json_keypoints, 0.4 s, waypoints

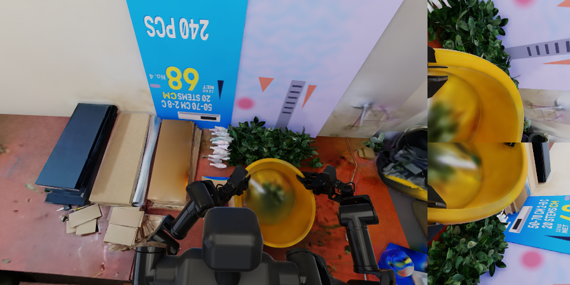R 456 -355 296, 60 66 -46, 76 -65 4, 13. L 441 -103 296, 68 -56 -46, -65 -76 -4, 8. Camera -82 46 1350, 56 1 -83, 4 -100 2
{"right": {"points": [384.0, -433.8, 350.7, 443.1, -344.0, 294.8, 467.9, -365.4, 296.2]}, "left": {"points": [359.0, -35.8, 351.4, 432.0, -113.9, 295.1, 450.4, -92.3, 296.2]}}

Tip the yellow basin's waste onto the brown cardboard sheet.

{"right": {"points": [376.0, -472.0, 328.4, 433.9, -388.1, 264.2, 448.8, -401.5, 263.4]}, "left": {"points": [354.2, -72.7, 329.2, 421.5, -148.7, 264.5, 434.7, -133.7, 263.6]}}
